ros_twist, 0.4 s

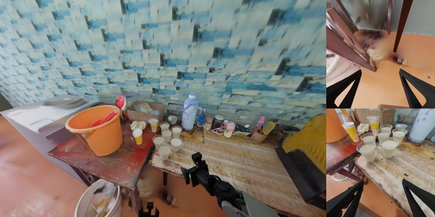R 442 -86 125, 78 36 -51, 40 -92 -3, 89. L 376 162 -301, 79 10 -61, 1 -99 -14, 90. Base. Camera 148 60 657, 88 0 -48, 0 -100 0

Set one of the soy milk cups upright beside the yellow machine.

right_twist: {linear: {x: 0.113, y: -0.015, z: -0.050}, angular: {x: 0.11, y: -0.27, z: 0.16}}
right_gripper: {position: 0.089}
left_twist: {linear: {x: 0.000, y: 0.000, z: 0.000}, angular: {x: 0.00, y: 0.00, z: 0.00}}
left_gripper: {position: 0.090}
cmd_vel: {linear: {x: 0.000, y: 0.000}, angular: {z: 0.000}}
